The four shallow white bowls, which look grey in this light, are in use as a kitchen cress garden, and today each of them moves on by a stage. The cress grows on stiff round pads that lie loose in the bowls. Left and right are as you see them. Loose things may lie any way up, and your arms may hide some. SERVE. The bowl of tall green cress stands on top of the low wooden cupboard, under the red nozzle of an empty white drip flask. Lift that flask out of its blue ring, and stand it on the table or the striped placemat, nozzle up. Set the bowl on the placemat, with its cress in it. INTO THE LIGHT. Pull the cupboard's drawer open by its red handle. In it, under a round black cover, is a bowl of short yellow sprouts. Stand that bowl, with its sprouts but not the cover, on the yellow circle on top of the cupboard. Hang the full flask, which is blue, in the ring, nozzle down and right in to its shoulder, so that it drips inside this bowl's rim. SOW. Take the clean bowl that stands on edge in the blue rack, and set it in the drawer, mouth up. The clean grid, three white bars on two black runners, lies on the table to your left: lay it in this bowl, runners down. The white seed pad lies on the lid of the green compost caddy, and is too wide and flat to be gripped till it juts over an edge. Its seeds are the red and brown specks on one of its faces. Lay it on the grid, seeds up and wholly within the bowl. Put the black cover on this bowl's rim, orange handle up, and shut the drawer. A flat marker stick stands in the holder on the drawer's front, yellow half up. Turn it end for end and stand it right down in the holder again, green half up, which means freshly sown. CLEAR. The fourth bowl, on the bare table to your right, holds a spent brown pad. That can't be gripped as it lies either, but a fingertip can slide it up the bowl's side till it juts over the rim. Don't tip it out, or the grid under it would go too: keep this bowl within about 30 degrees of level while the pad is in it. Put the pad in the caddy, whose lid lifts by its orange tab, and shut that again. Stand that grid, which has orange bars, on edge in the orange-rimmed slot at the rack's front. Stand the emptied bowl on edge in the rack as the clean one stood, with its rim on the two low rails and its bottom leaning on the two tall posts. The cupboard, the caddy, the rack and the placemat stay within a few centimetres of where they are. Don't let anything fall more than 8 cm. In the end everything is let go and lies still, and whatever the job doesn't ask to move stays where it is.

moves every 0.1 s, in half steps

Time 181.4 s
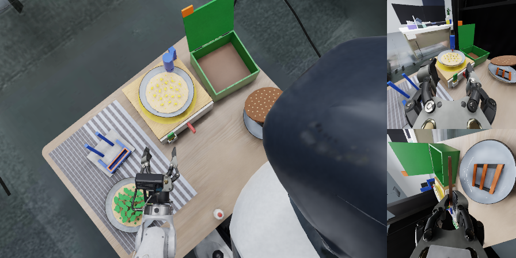C578 R566751316447552567532586460007e653675312 L477727286502500600600500498063e465677161

R455470522500510503494
R455472525500508503494
R450472534499510502494e488528480
R435460545500514506494e484538473
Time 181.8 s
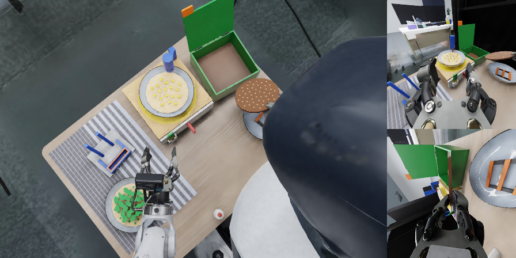C578 R557747322452552571530585458007e651680310 L477727286502500600600500498063e465677161

R460474526500510506494
R464482530500506503494
R458484546498506499494
R447476562499506502494
